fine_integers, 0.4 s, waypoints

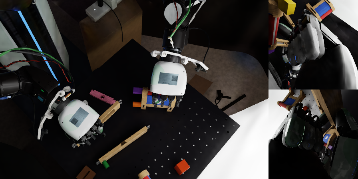R 387 -112 76, 17 50 -85, -98 2 -18, 10, tips 38 89 68, 39 54 71, 23 75 5, 40 72 -8, 55 70 -19. L 470 99 125, -29 -20 -94, 61 -79 -1, 16, tips 18 -93 80, 18 -50 81, 14 -73 18, 31 -73 7, 48 -74 -3. Camera 647 -201 913, -28 30 -91, 73 68 0
38707,-11222,7582,-18790,18359,3245,952,3829,8902,6775,3906,5436,7142,2349,7462,463,3996,7220,-771,5514,7048,-1948,47029,9949,12455,28351,9623,-5226,1648,1819,-9329,7966,1774,-4952,8069,1418,-7313,1762,3085,-7349,743,4768,-7358,-299

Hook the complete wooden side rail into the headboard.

38700,-11227,7575,-18787,18364,3248,0,3829,8919,6780,3907,5424,7148,2331,7458,440,3995,7220,-772,5511,7047,-1952,46490,9703,13200,29115,7305,-5527,0,1819,-9336,7968,1774,-4951,8070,1422,-7313,1768,3082,-7349,738,4768,-7358,-299
